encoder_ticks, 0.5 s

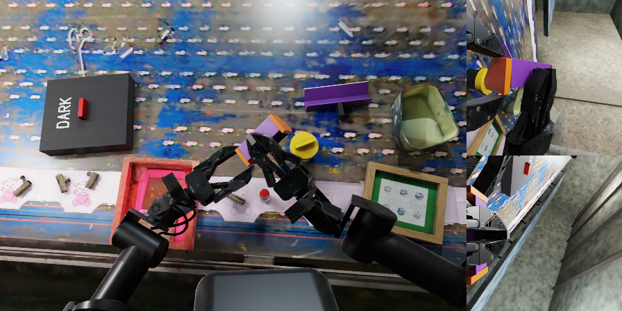R joints -17 -49 59 -119 -3 -6 -22, 420 19 254, 73 68 11, 56 -68 48, 14. L joints 16 33 -17 -113 28 -5 -29, 393 43 182, 58 -81 -1, -81 -58 11, 61. Camera 153 -3 1015, 28 9 -95, 4 -100 -8
1851,1490,2725,699,2009,1978,1796,14,2228,2421,1859,759,2368,1990,1721,61

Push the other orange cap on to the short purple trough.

1850,1490,2723,702,2009,1976,1796,0,2228,2424,1861,755,2371,1999,1722,67
